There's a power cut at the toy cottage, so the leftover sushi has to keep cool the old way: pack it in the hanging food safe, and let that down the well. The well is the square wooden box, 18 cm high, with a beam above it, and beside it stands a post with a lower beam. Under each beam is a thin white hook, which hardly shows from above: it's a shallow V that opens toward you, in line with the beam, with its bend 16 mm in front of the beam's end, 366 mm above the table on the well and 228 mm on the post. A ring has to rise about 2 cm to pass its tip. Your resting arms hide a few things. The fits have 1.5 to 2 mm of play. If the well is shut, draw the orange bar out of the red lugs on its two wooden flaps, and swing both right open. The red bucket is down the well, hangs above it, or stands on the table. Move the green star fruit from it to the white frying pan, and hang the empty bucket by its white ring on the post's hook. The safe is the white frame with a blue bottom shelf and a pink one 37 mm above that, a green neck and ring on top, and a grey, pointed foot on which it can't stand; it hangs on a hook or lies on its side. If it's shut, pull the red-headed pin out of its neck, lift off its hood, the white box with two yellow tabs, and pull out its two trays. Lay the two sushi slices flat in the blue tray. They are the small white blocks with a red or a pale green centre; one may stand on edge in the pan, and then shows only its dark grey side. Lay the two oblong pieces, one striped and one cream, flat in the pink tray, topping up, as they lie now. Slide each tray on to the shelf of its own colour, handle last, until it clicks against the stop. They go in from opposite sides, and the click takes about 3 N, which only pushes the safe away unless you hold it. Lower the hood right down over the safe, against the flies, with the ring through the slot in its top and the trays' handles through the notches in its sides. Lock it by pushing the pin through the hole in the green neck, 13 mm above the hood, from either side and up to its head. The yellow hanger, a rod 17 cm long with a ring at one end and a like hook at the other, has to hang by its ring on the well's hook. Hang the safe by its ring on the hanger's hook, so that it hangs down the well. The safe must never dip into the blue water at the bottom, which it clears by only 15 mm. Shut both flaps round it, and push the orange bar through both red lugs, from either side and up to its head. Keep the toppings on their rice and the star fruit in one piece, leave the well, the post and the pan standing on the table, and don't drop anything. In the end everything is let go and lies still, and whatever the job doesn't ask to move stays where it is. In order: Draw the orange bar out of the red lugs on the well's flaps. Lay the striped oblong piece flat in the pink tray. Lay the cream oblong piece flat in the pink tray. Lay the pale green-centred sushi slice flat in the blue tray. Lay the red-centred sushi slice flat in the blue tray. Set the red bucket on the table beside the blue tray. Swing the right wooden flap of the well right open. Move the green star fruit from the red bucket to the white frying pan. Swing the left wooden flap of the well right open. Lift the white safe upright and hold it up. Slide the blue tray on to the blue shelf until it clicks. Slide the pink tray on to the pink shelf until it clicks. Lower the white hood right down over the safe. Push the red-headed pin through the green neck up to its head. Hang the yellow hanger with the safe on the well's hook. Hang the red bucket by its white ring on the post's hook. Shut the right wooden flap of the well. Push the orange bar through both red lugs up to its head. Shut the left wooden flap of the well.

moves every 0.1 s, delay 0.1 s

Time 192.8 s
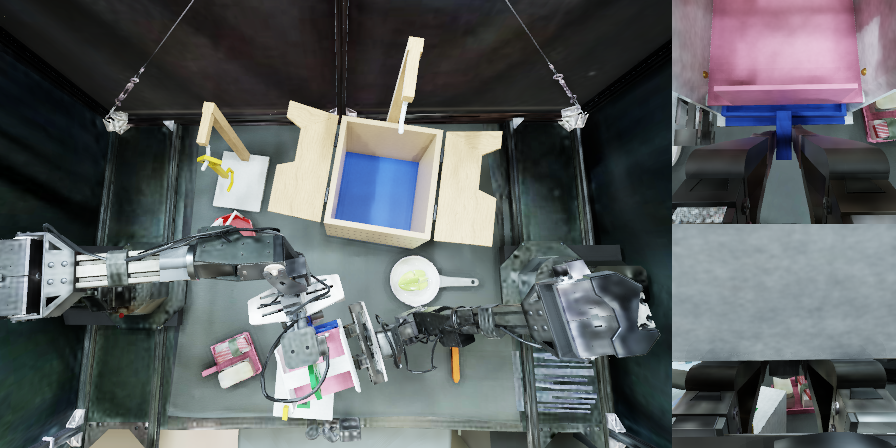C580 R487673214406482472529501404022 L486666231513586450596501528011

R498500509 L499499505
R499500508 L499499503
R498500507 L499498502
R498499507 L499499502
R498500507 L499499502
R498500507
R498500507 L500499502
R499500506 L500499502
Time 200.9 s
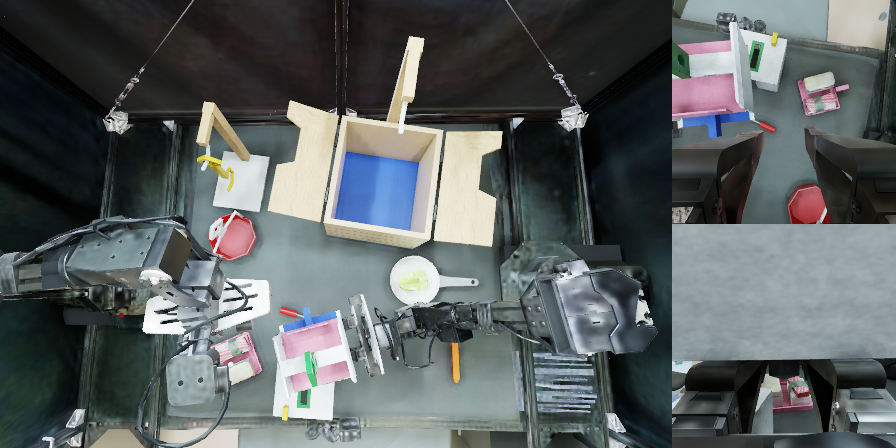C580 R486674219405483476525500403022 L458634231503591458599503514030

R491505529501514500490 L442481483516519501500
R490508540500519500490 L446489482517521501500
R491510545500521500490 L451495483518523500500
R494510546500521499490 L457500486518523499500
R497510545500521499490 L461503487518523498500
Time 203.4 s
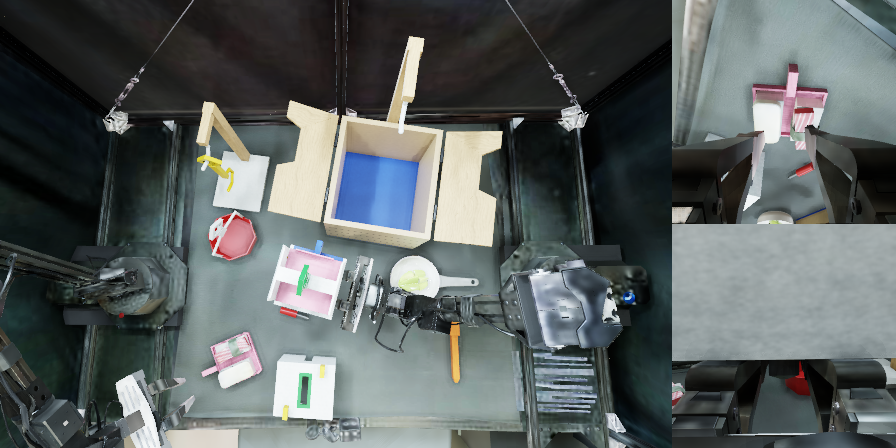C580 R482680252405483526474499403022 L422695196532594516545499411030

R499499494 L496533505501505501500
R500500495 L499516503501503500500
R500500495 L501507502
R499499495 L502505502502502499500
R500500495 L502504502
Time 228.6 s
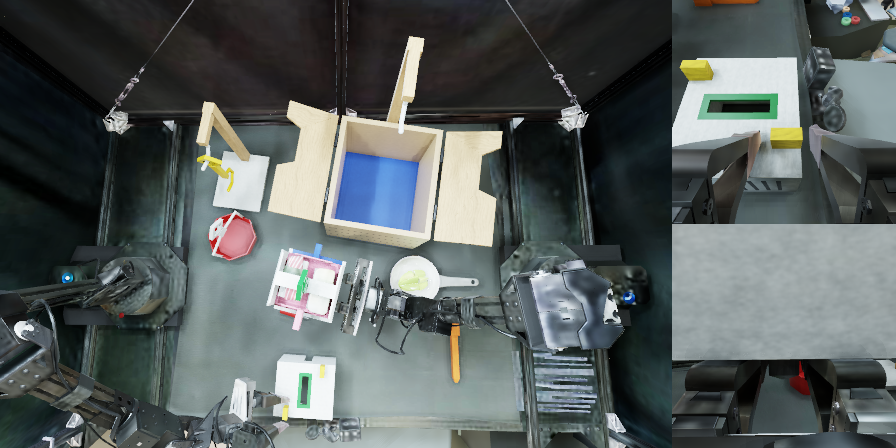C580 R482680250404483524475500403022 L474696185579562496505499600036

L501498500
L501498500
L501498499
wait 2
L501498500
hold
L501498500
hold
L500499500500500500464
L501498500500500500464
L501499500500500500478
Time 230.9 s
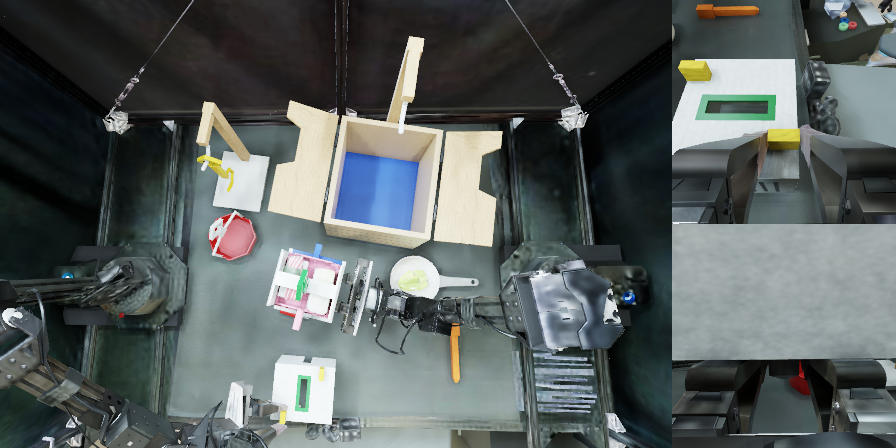C580 R482680250404483524475500403022 L474689185579562496506498600023

L501459504498497499490
R511499496499499500490 L501459506498497500490
R522498492499498500490 L499458506498497500490
R529497490499497500490 L500457507498496500490
R534496489499496501490 L500457506498496500490
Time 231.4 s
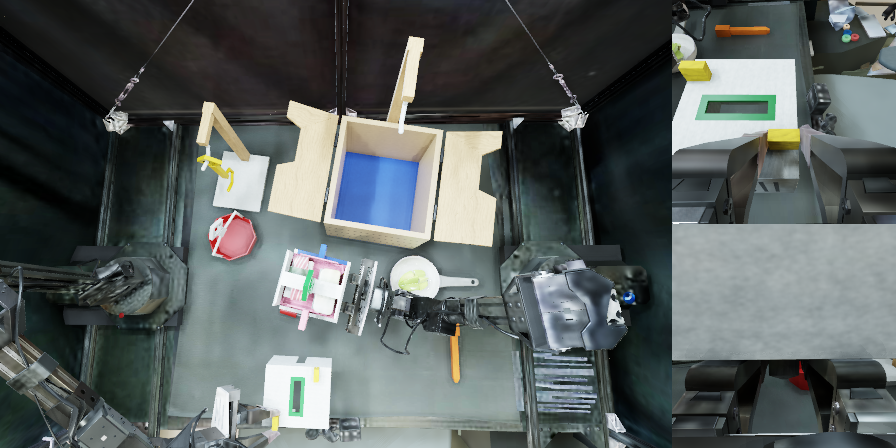C580 R485680249404484524476500403022 L472672188578562499503498600023

R538497491499497501490 L499456506498497500490
R539499493500497500490 L499458506498497500490
R539499494 L499457506498497499490
R540501494500497499490 L499456506498497499490
R539502495499497499490 L499457505
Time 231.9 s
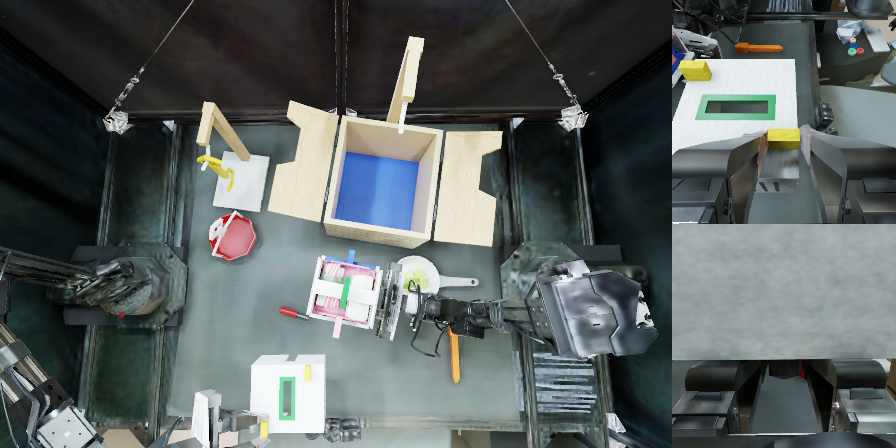C580 R500679246403483520480500402022 L471655192578562503498498600023

R536502490499493499490 L499457505499498500490
R534502483500490499490 L498455505
R532502480500488499490 L499457506499497500490
R524502474500486499490 L498457506498497499490
R518503472500485499490 L498456505498498499490
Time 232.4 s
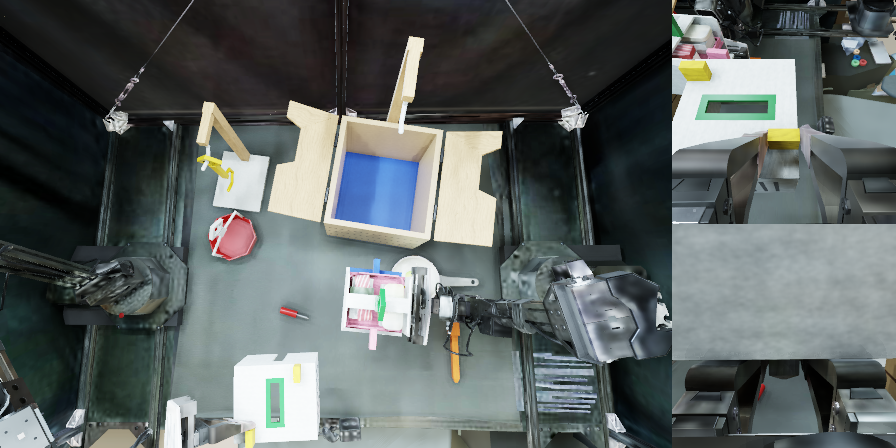C580 R513679241402483508492499400022 L469638196578563506494498600023

R514503472500485499490 L499457506499498499490
R505505470500485498490 L497457508499497499490
R496507468500486498490 L496458511499496499490
R491509469500487497490 L495461512499496499490
R481508475500491498490 L494464517499494499490
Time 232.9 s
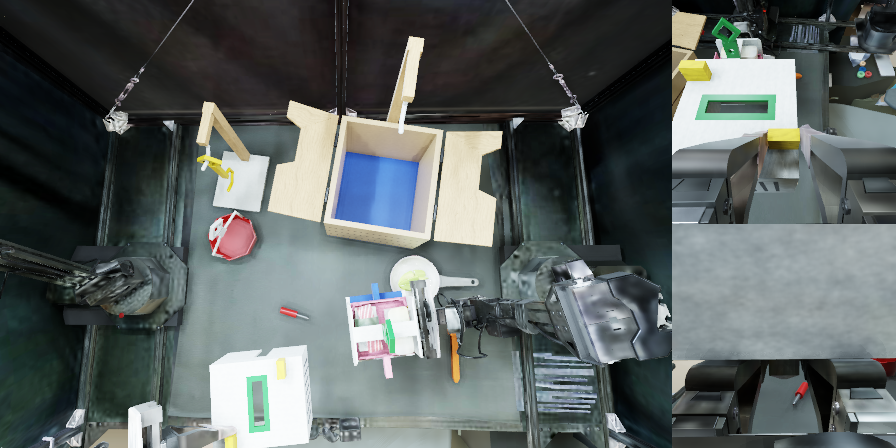C580 R514679228402482487513500401022 L467620201577563510489498599023

R474508481500494498490 L493464521499493499490
R470508485501496498490 L493465523500493498490
R467507487501497498490 L508472516501493499490
R464507487500498499490 L523478510501493500490
R469506490 L528485507501493500490
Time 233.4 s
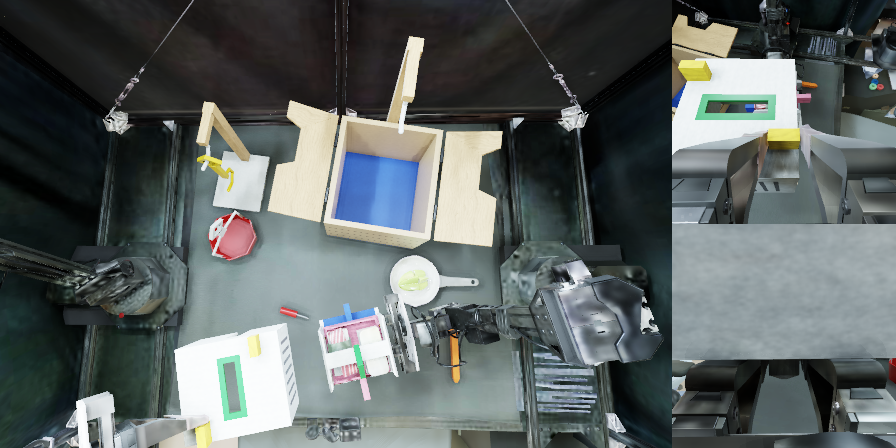C580 R502680219404482479522500402022 L465607209576562517479499598023

R471505492500499499490 L535493499500496500490
R471505492 L539496491
R475505493500499499490 L537499490
R486505496 L537503489
R495504501 L539506488
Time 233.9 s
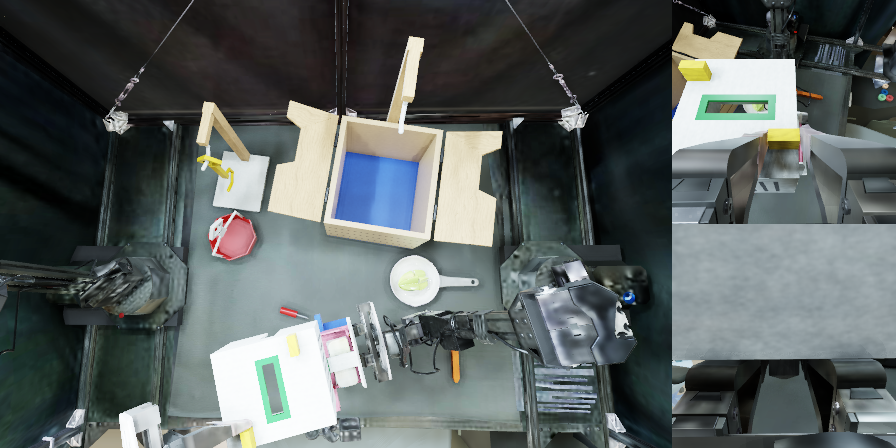C580 R490680215405482477524500403022 L478605208575563521475498597023

R498503502 L531504491499500498490
R499502502 L521511496498499498490
R499504503 L515517499498499497490
R500503503 L511525500
R500504502 L507525502
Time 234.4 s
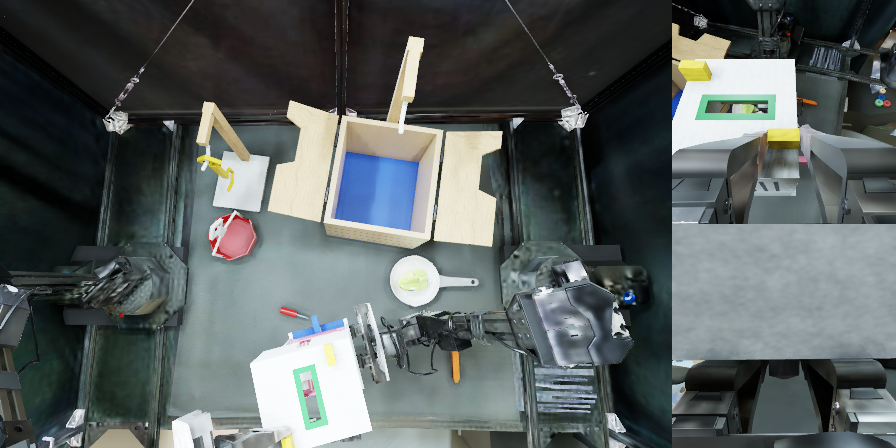C580 R489680214405482476524500403022 L488611205575563520474499597023

R500503503 L504523503
R500503503 L504520503
R500503503 L504516503
R500503503 L503512502
R500502501 L503509502
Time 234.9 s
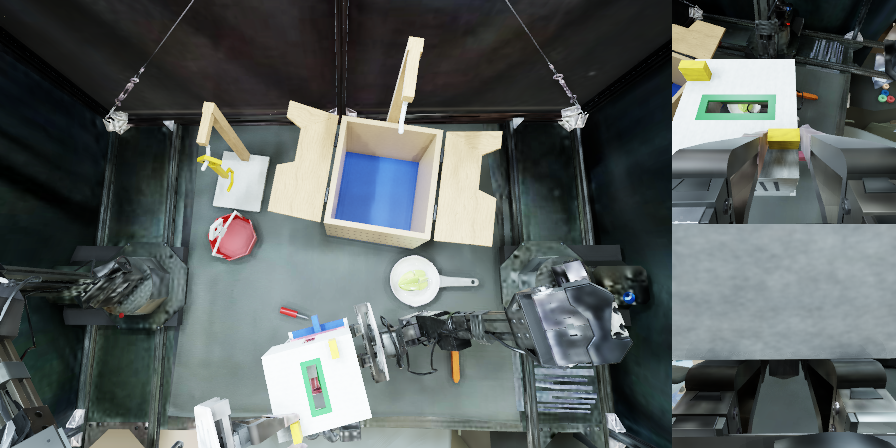C580 R489681215405482477524500403022 L488622205575563520475499597023

R500502501 L503507502
L503506500
R501502500 L502505500
R501502501 L502505500
R501502499 L503505500500501499490
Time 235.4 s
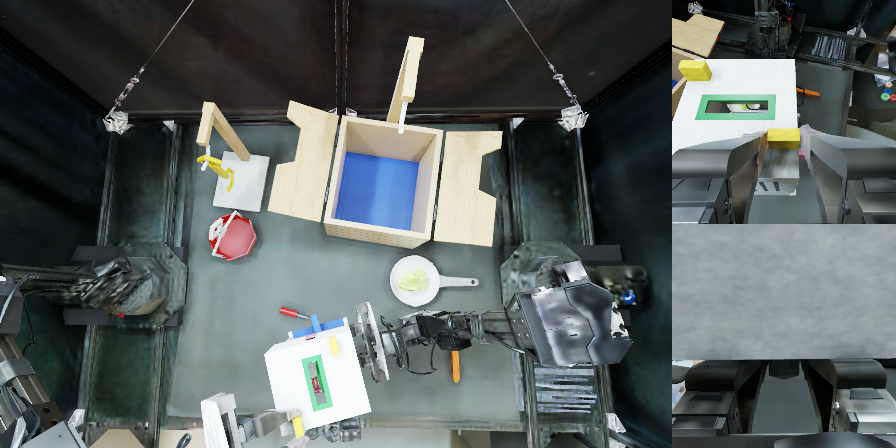C580 R489681215404482477524500403022 L488626205575563521474499597023

L503502500
L502500500
L502498501
L502498501
R501502500 L502497500
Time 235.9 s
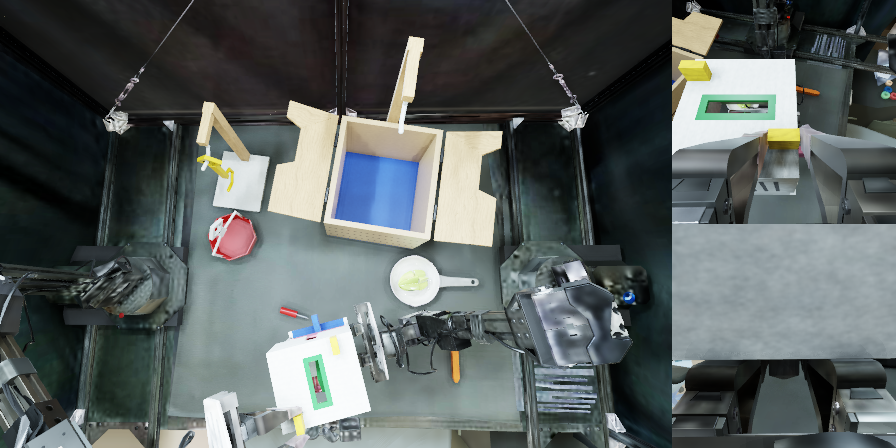C580 R489681215404482477523500403022 L488627205575563520475499597023

R501502499 L502497501
L502497501
L503498501
L502498501
L502497501
L502497501
L502498501
L503497501
L503499500500500498490
L503501499
L502504499
L501506498
L500508498
L500509499
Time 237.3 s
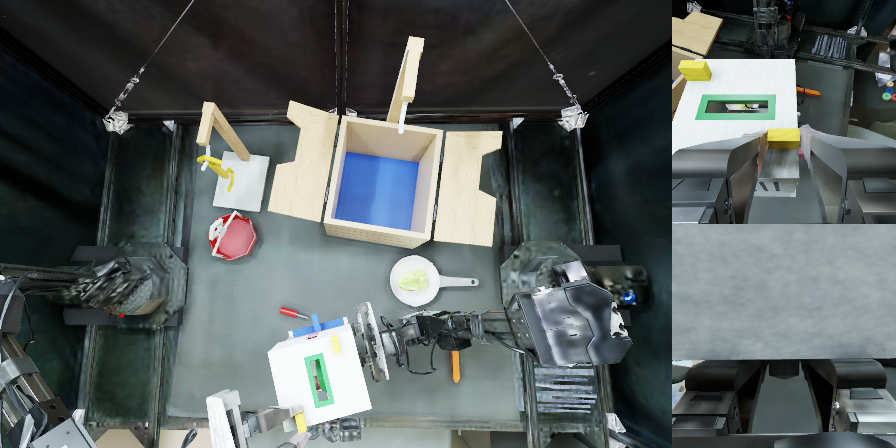C580 R489681215404482477523500403022 L489629205575562521474499597023

L500509498
L501511498
L501513498
L501516498
L500522499
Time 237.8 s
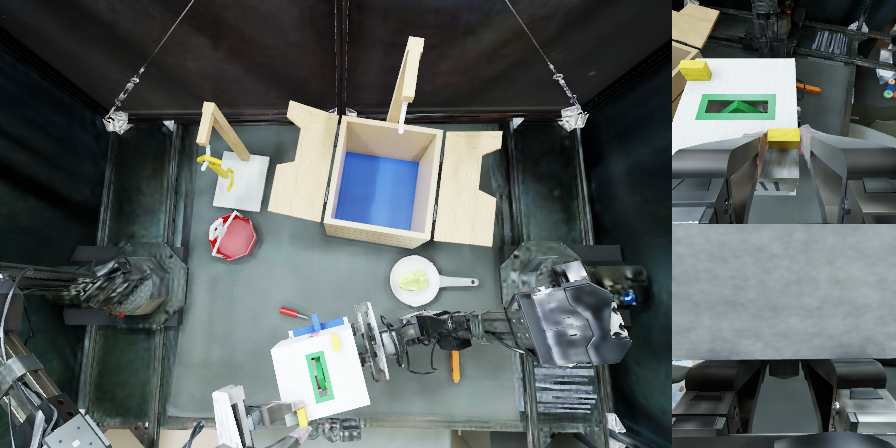C580 R489681215404482477523500403022 L489635205576562521474499597023

L500526498
L501527498
L501525497500502500490
L501519497
L501516498
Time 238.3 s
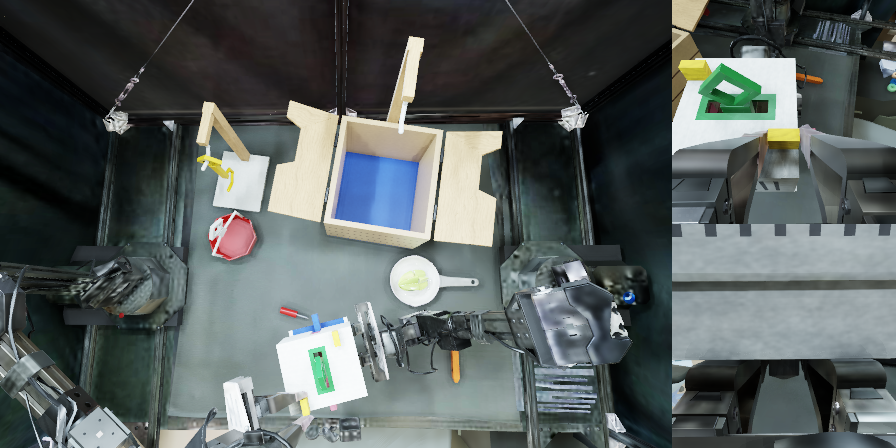C580 R489681215404482477523500403022 L488646205576562520475499597023

L502515499
L502514498501500500490
L502513498
L502512499
L502512499
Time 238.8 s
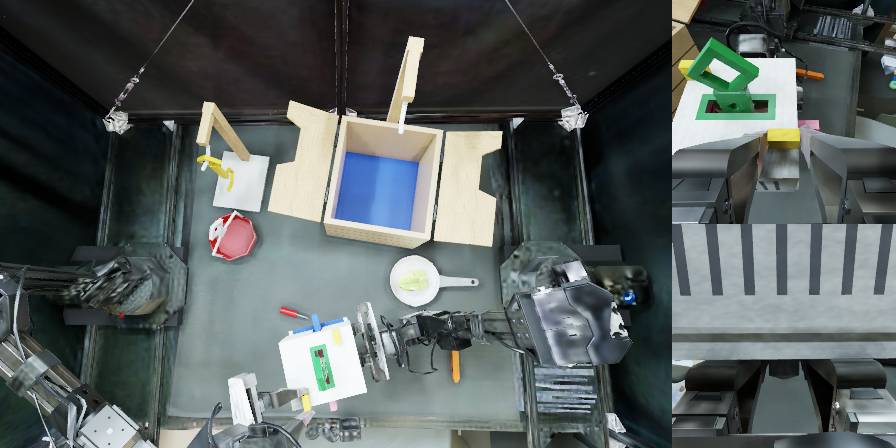C580 R489681215404482477523500403022 L488651205576562520475499597023

L501511499
L500507499
L500503500
R500498500 L499502500
L500502500
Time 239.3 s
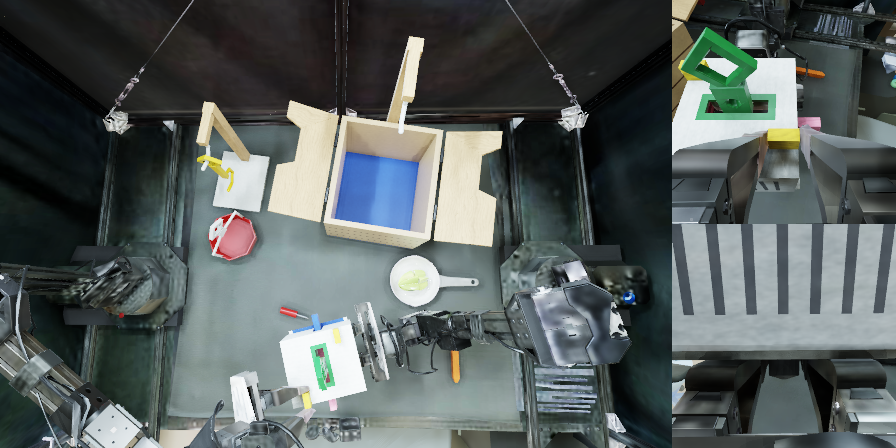C580 R489681215404483477523500403022 L488652205576562520475499597023

hold
hold
L500502500
L500502500
L500502500
L500502500
R500498500 L500502499
L500502499
hold
L500502500
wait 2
L500501500499500500517
L500499499499500500517
L500500500499500500514
hold
L494492498
L487485496
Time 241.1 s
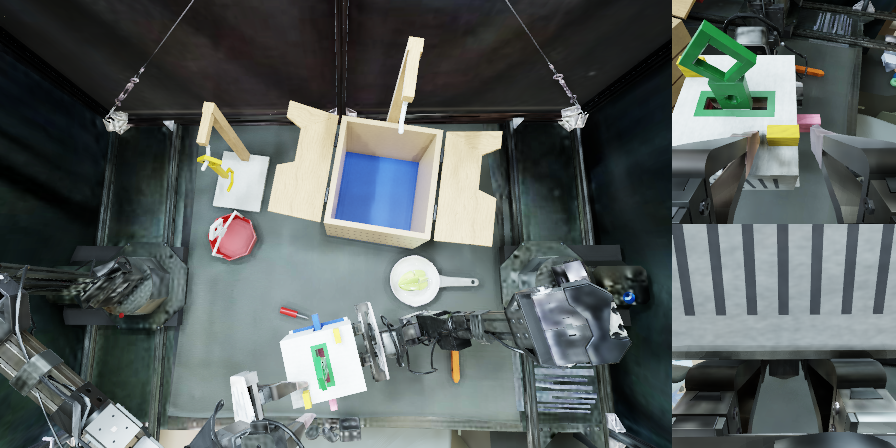C580 R489681215404482477523500403022 L488653205576562520475499597038

L474482497500502500500
L466480500500503501500
L476487501
L475492508501503502500
L471495514502504503500
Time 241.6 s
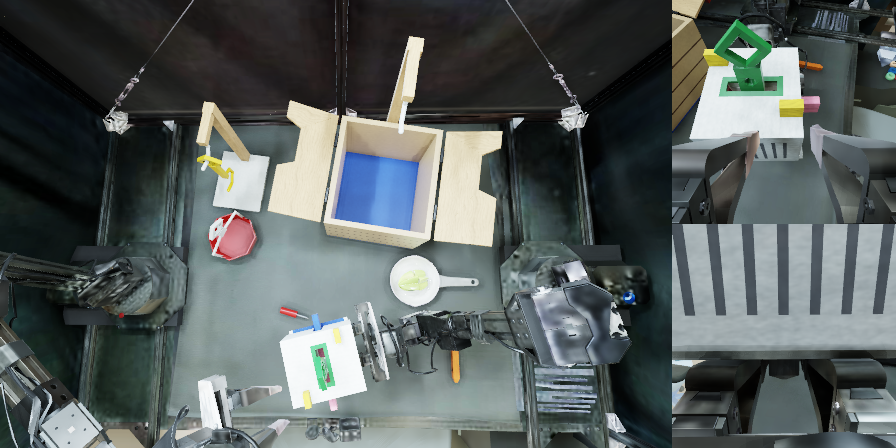C580 R489681215404482477523500403022 L478647205575563519477498597038

L472495514502504502500
L472498515501505503500
L470502519502506505500
L470502521502506505500
L472506523501506506500
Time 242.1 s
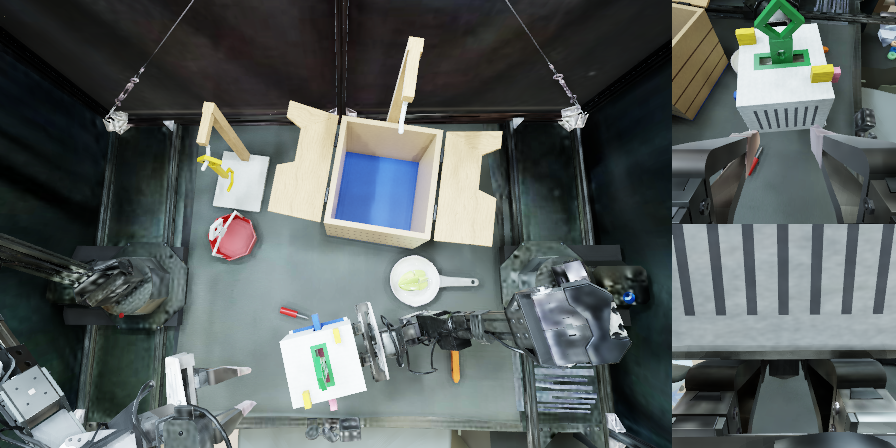C580 R489681215404483477523500403022 L465646212573566515484495599038

L473509526501506507500
L473511529501506508500
L483509521500503506500
L484509521499504507500
L480511524499507508500
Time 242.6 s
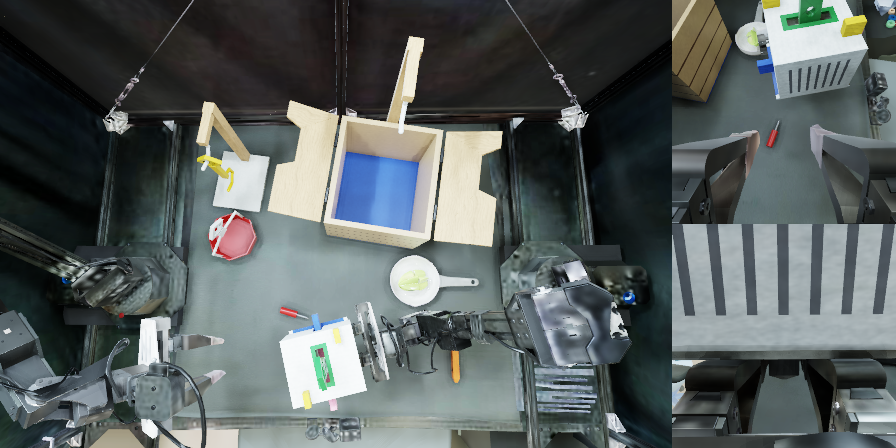C580 R489681215404482477523500403022 L453648222568573508495494600038

L478511529497508509500
L479511530495511506500
L479510530493513503500
L488507519494508501500
L502509514494505495500
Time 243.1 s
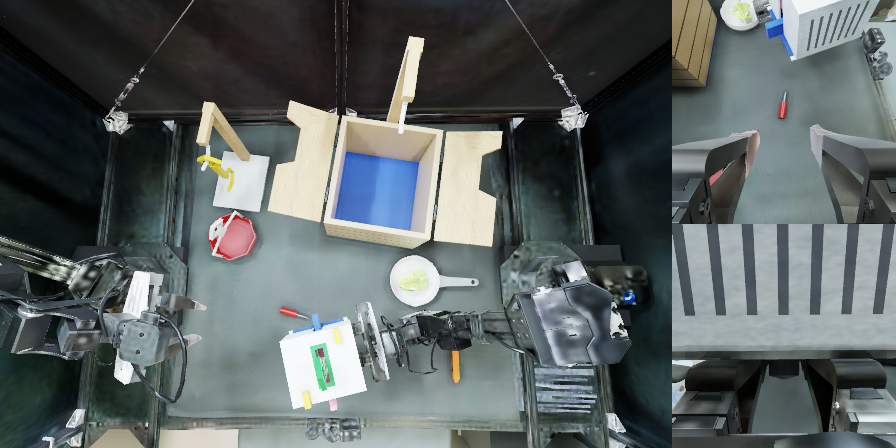C580 R489681215404482477523500403022 L443651235562578494513497599038

L513511511494508489500
L524518516496502490500
L531523515498495494500
L533528509500495497500
L526524506501496500500
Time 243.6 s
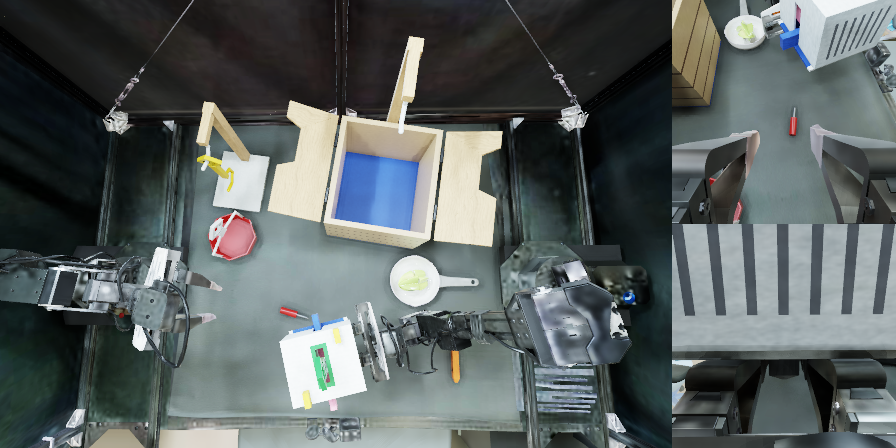C580 R489681215404482477523500403022 L447656242571570488518498598038

L524526506501496500500
L525531506501496500500
L527536507502496499500
L520526505501497500500
L517528504501497499500
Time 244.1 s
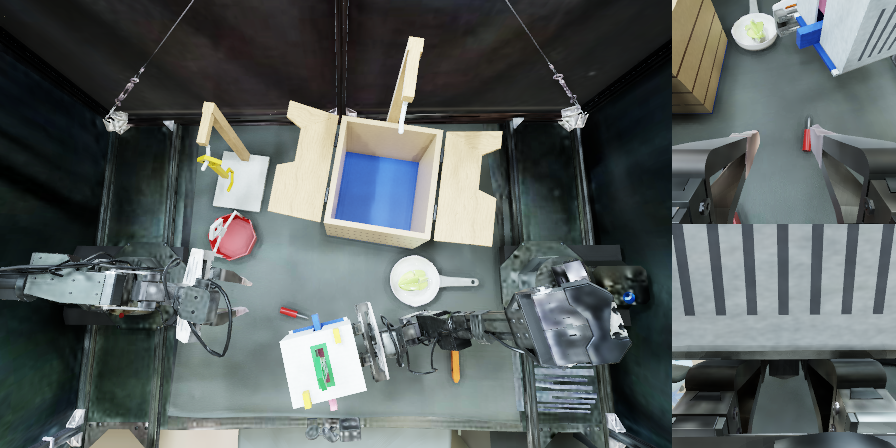C580 R489681215404482477523500403022 L458669244573568494514495599038

L517533503501498499500
L519539503502499498500
L514529502
L509530499500500499500
L507536496500501499500
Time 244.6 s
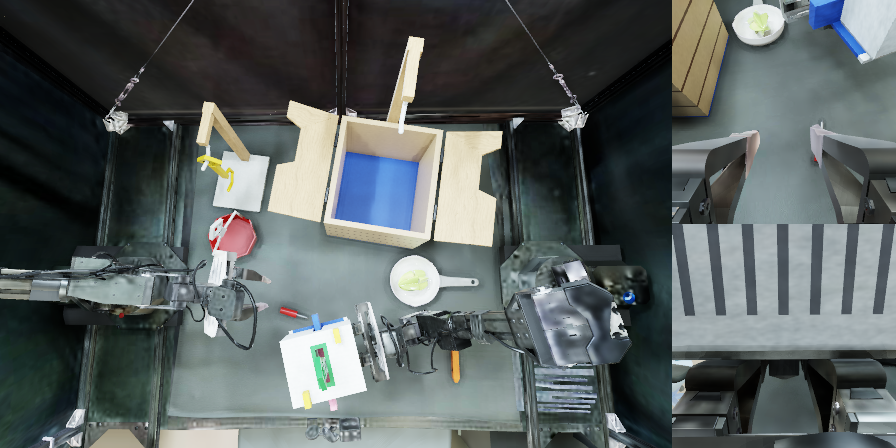C580 R489681215404482477523500403022 L465681245575566496512491599038

L507543494500502498500
L504532494
L499529492498504499500
L495528489497504500500
L494529488497506500500
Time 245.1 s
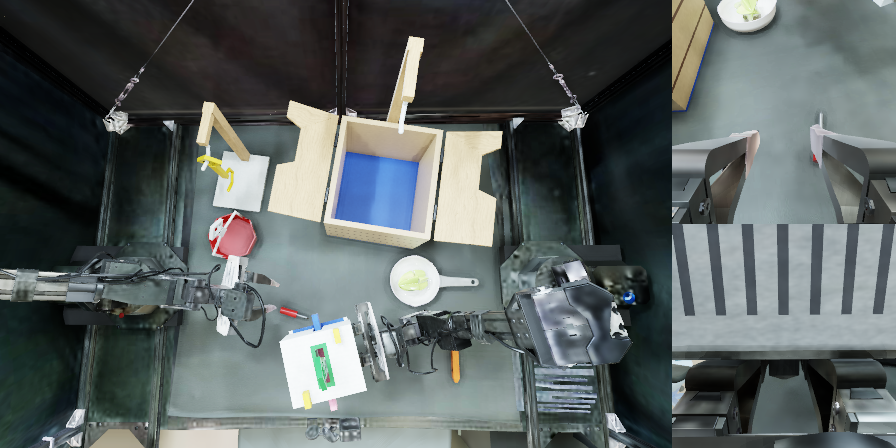C580 R489681215404482477523500403022 L466695243576564493515492599038

L494525489498505500500
L495520491498504500500
L496514495
L496511495498502500500
L495510494497502500500
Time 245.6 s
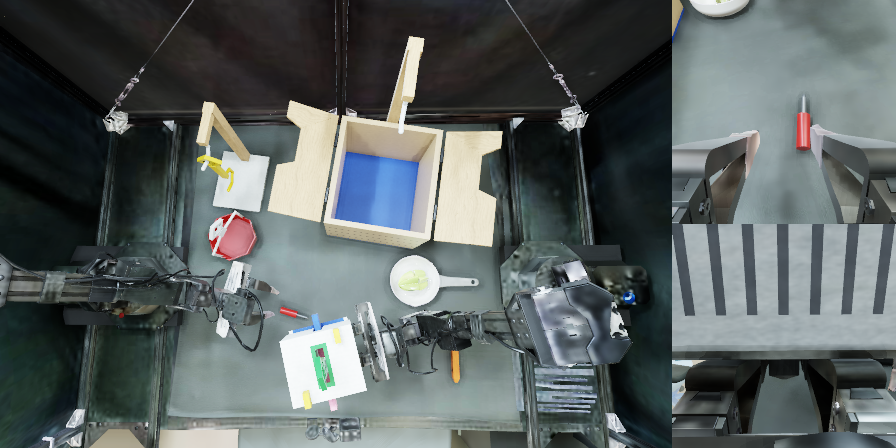C580 R489681215404482477523500403022 L464703239576564487522494597038

L496509494497501500500
L496509494497501500500
L495509495497501500500
L496509494497502500500
L496508495497501500500
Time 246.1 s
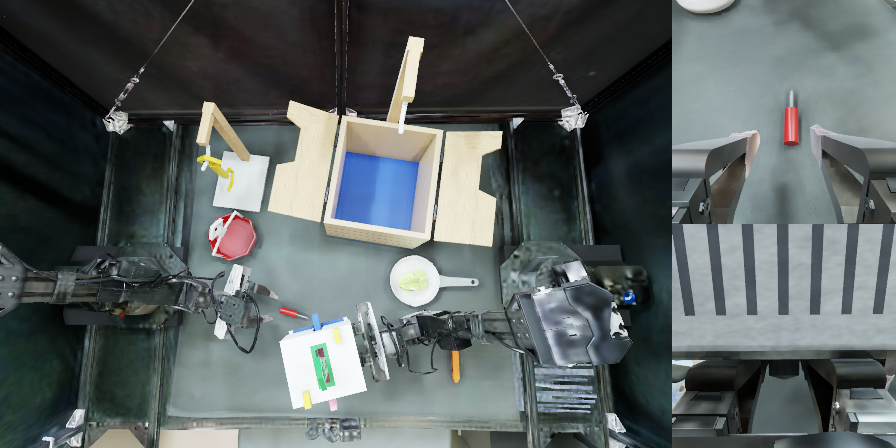C580 R489681215404482477523500403022 L463706236576562482525497597038

L496507498
L497505500
L498504501
L499503501
L498504501
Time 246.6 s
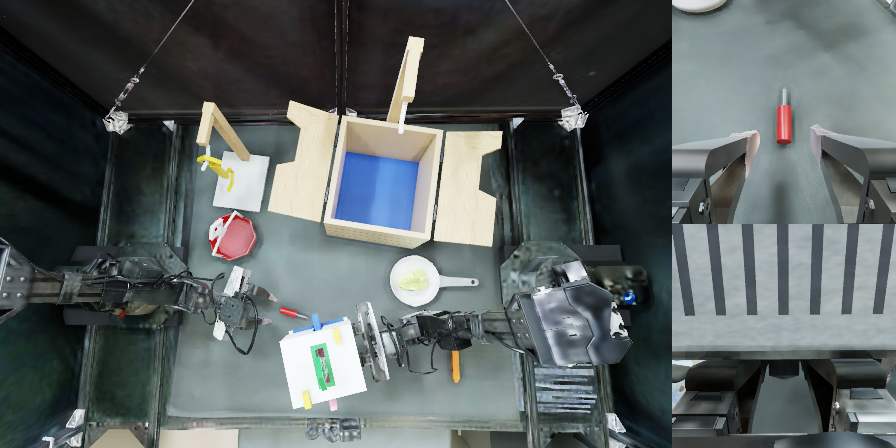C580 R489681215404482477523500403022 L462707235576561480527499596038

L498503501
L498503501
L498504501
L498504501
L498504501
L499503501
L499503501
L498504501
L498503501
L498503501
L504512501500499501494
L509519499500499501494
L510516500
L511513498
L511512498
L511511498
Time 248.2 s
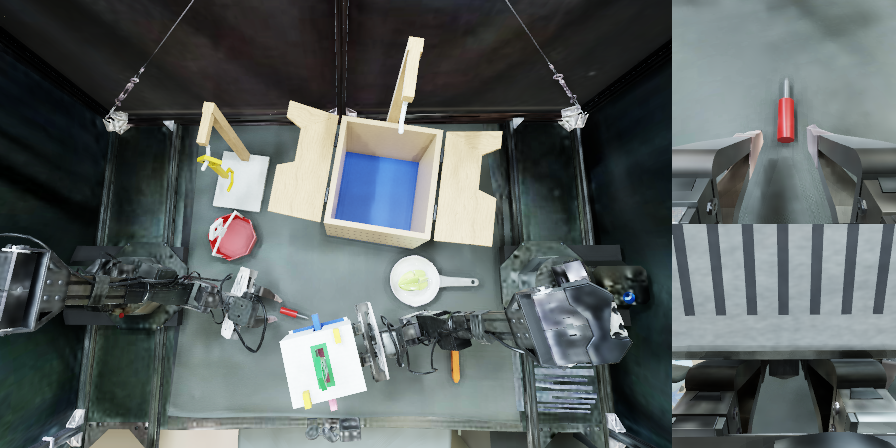C580 R489681215404482477523500403022 L465713235576562480526499597033

L509507498
L508505498
L508505498
L509505498
L509504499
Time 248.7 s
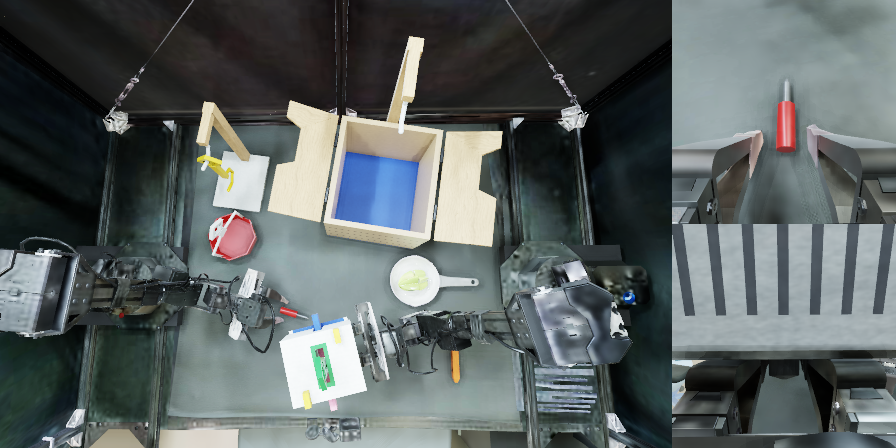C580 R489681215404482477523500403022 L468716234576562480526499597033

L507504499
L505503499
L503501499
L501500499
L501500498500501500500
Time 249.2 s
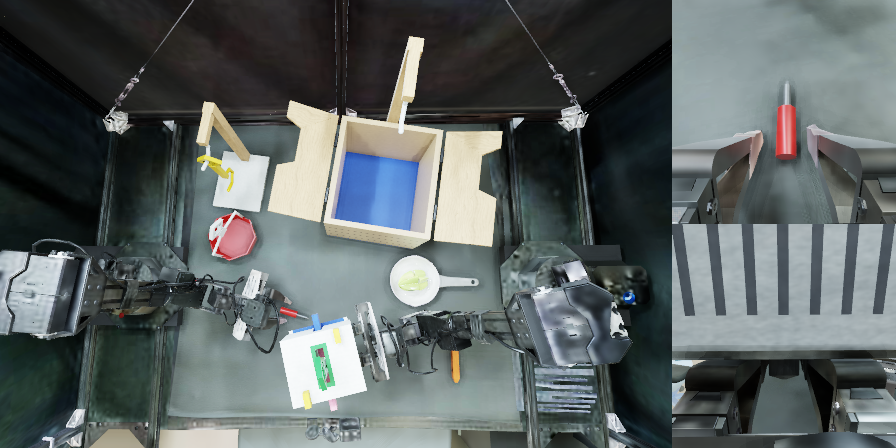C580 R489681215404482477523500403022 L469717234576562480526499597033

hold
hold
hold
L502499501
L502499501
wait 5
L500500501499499499467
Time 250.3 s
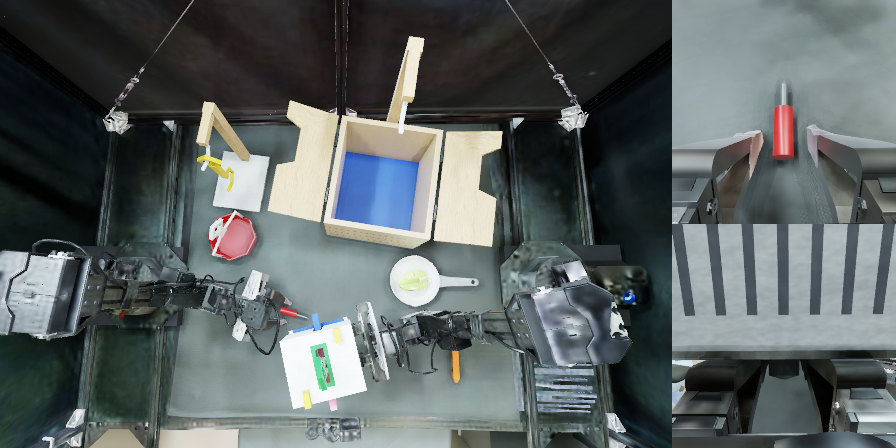C580 R489681215404482477523500403022 L469717233575563479527499596033

L500500501499499499467
L500501501500500500482
L498501501500500501487
L498502501500500501487
L499502501500500501487
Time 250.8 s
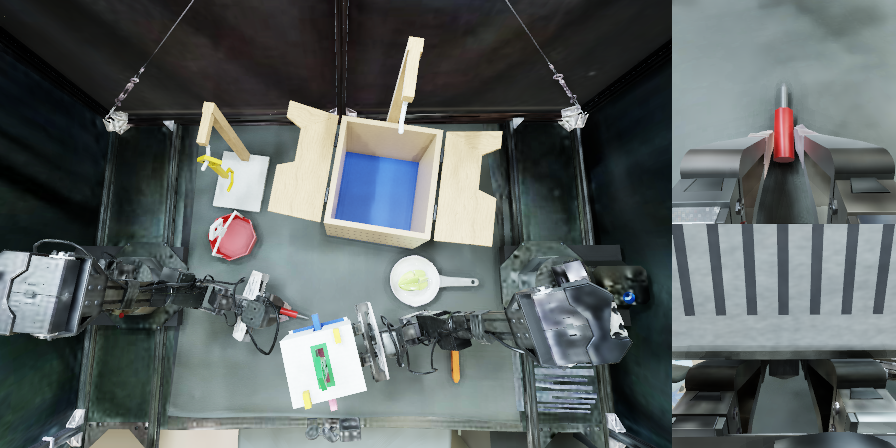C580 R489681215404482477523500403022 L470717233576562479527500596014

L499501501
hold
L499501501
hold
L502489503501499500490
L505477505502498500490
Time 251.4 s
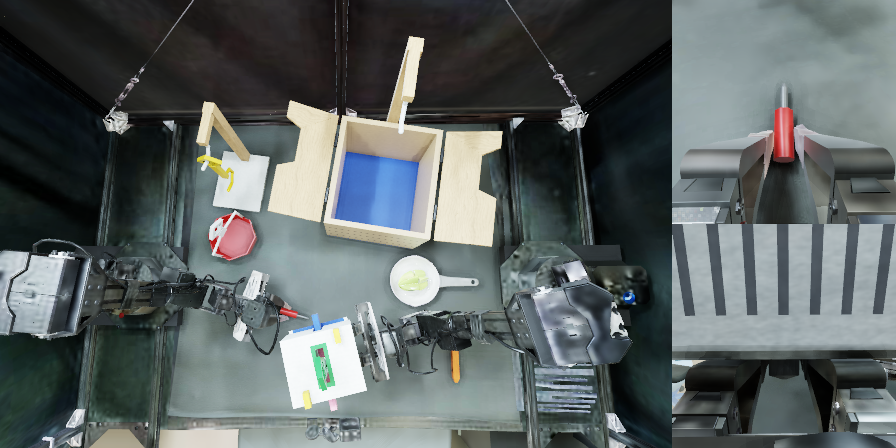C580 R489681215404482477523500403022 L470717233576562479527500596014

L509467508503497500490
L513463510504496500490
L513461512505495501490
L512458512504494501490
L509456511503495501490
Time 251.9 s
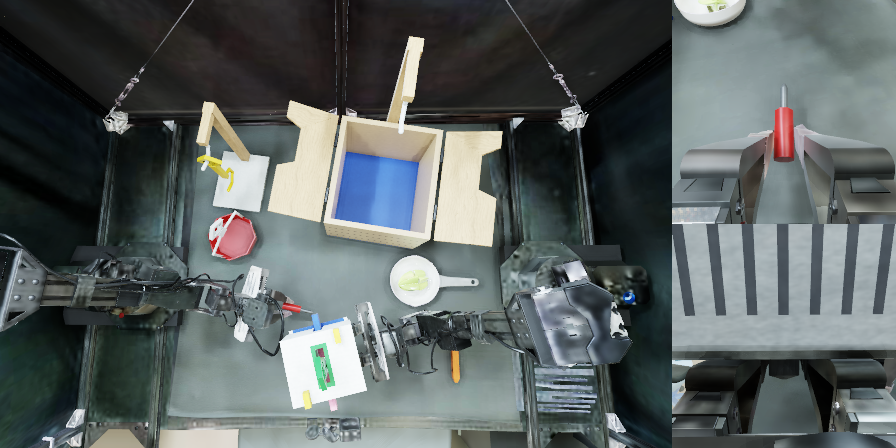C580 R489681215404482477523500403022 L473703238576564487521495598014

L506455508502496501490
L500455505501497501490
L496454502500498502490
L491455499
L488456496497500502490
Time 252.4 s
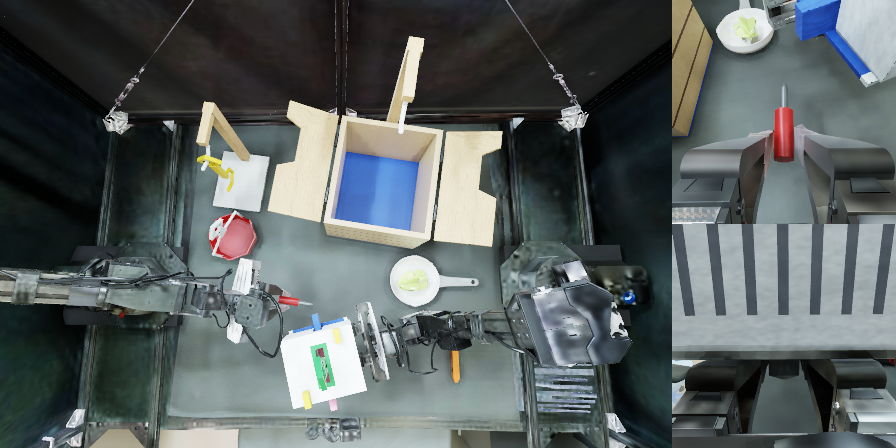C580 R489681215404482477523500403022 L474686241575566494515492598014

L485456494497501502490
L482457493497503502490
L478457492497504502490
L475457491497504502490
L470457490496505501490
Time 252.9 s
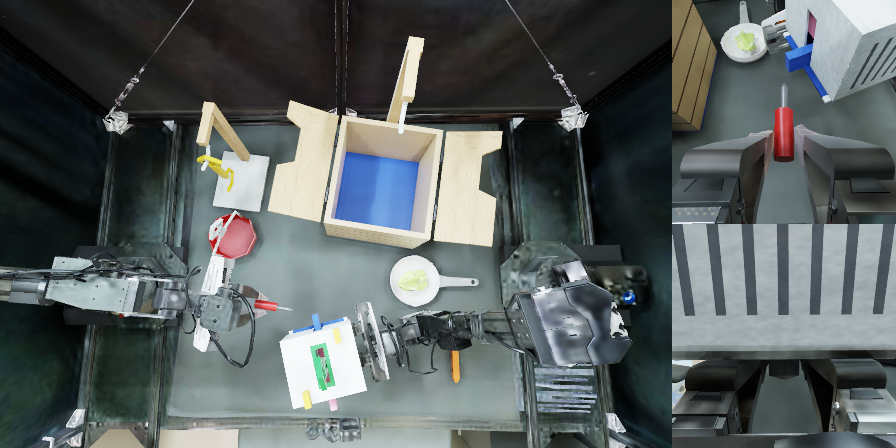C580 R489681215404482477523500403022 L465666240572568490516497599014

L465457488496507502490
L459461487497508503490
L455464487498508504490
L457477485502503509490
L460491484505498515490
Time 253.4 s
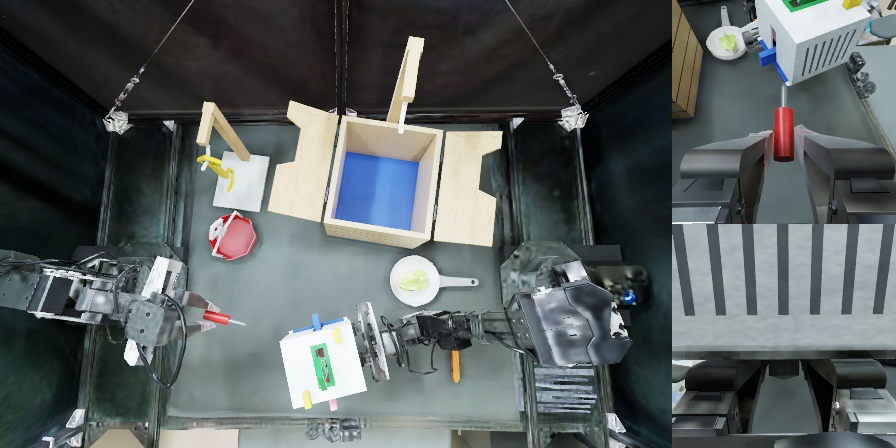C580 R489681215404482477523500403022 L447649235568571481523503597014

L476498483509493512490
L491500486512487507490
L508493482511484497490
L518485478510483489490
L530479471506484484490
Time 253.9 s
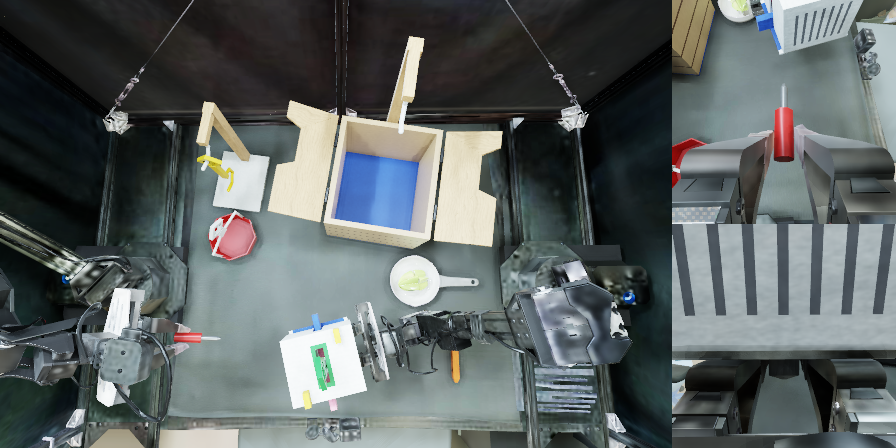C580 R489681215404482477523500403022 L440648227562578499504499600014

L537479467504485483490
L547486469502486486490
L553492471501488489490
L555501476500490492490
L554508484499491493490
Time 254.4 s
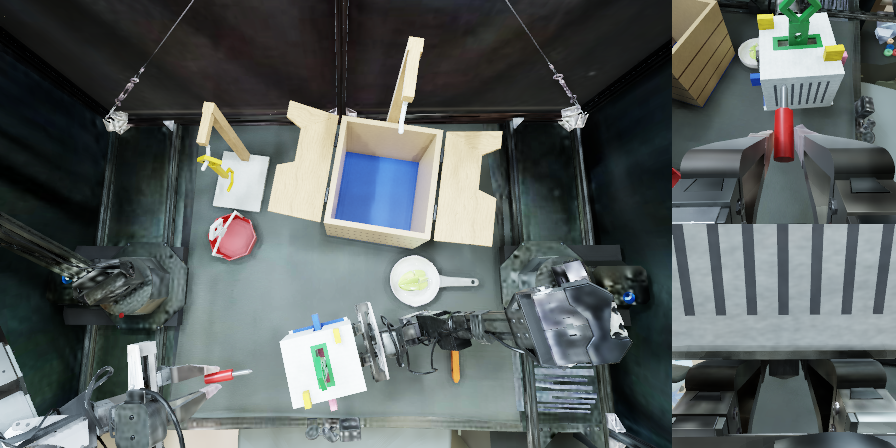C580 R489681215404482477523500403022 L457643214574565514482498598014

L545514494500494495490
L537518501501498497490
L533511506
L531505508
L521501507
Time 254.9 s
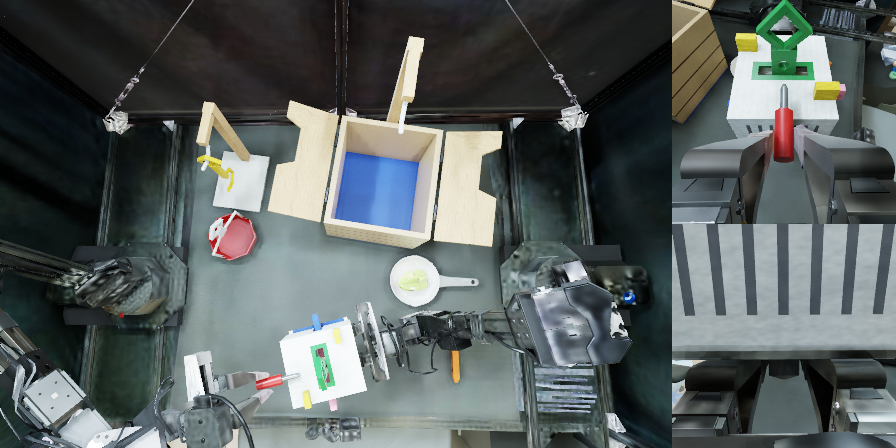C580 R489681215404482477523500403022 L474649212576563518476501597014

L512498504
L505496501
L504496500
L503496499
L503496499
L503496500
L503496501
L503496501
L503497501
L503496500
L503496500
L502497500
L503496500
L503496501
L503496501
L503496500
L506497500502498499490
L509497500502496498490
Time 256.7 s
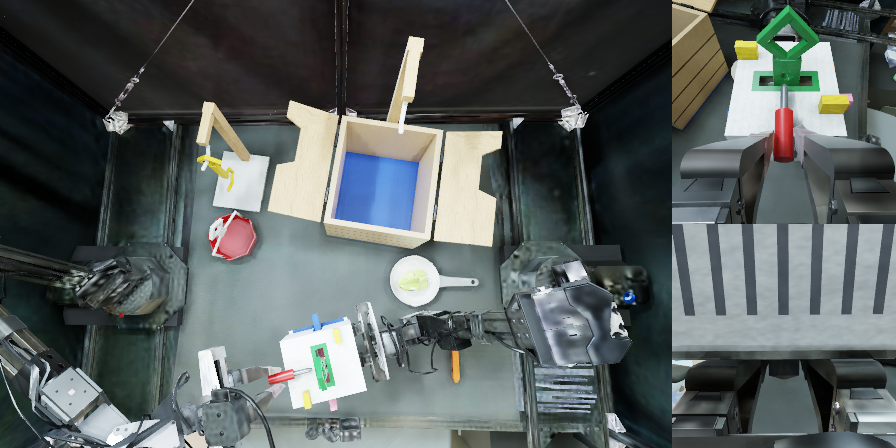C580 R489681215404482477523500403022 L477650213576563519476500597014

L511497502502496498490
L512496503501498498490
L511495502
L511495504
L511495504
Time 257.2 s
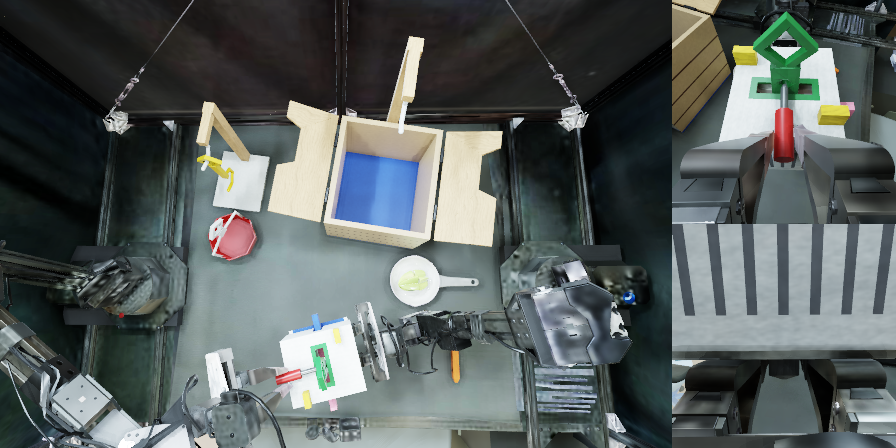C580 R489681215404482477523500403022 L480651213576562521473500596014

L511495503
L508495502
L505495502
L504496502
L503496502
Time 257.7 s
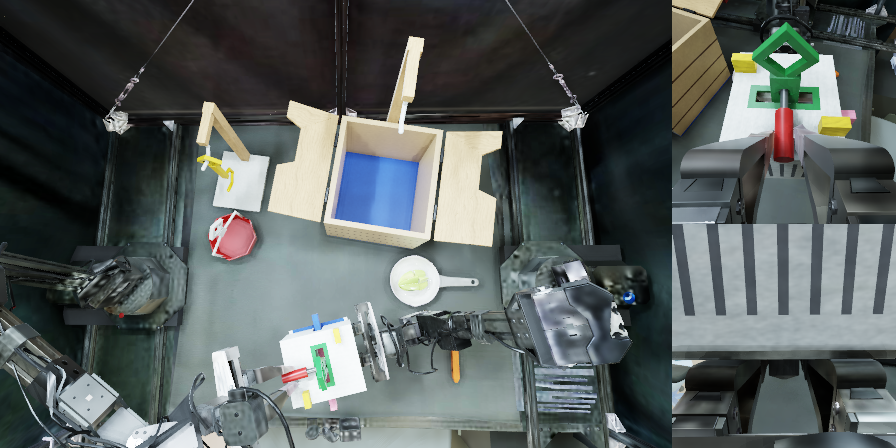C580 R489681215404482477523500403022 L482650214576562521473500596014

L503496502
L503496502
L503496502
L503496502
L503496502
L503496502
L503496502
L503496502
L503496502
L507496503
L511496504
L509497503
L509495504
L510495503
L510495503
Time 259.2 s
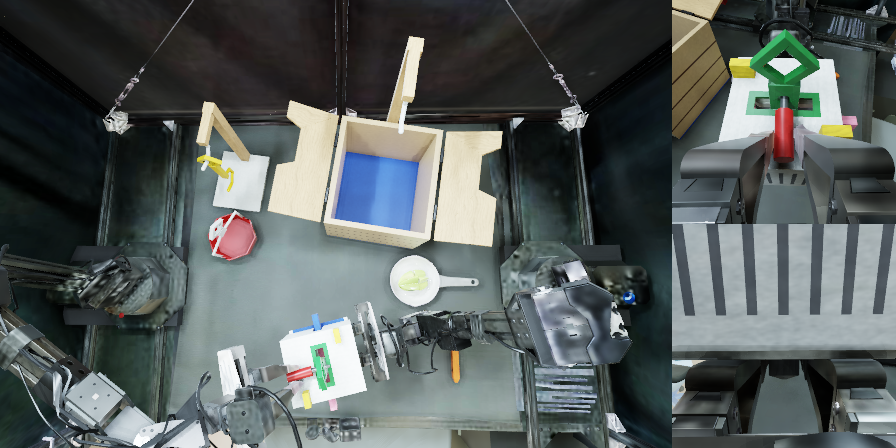C580 R489681215404482477523500403022 L484650215576562521473500596014

L510495504
L511495505
L510496504501499499490
L507495503
L505496502
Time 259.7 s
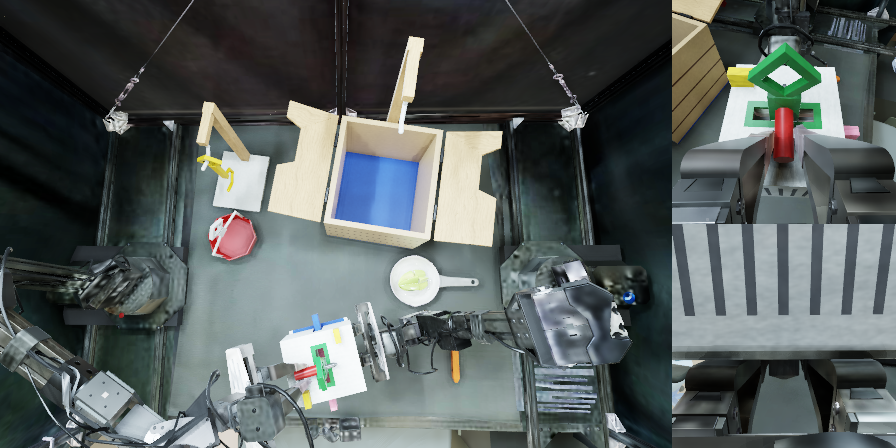C580 R489681215404482477523500403022 L487651215575562521473500596014

L505496503
L505496503
L505496503
L504495503
L504496504
L505495503
L504495503
L504495503
L504496504
L504496504
L504496503
L504496503502499499514
L504496504502499499514
L504495503501499498511
L504495503
L504496503
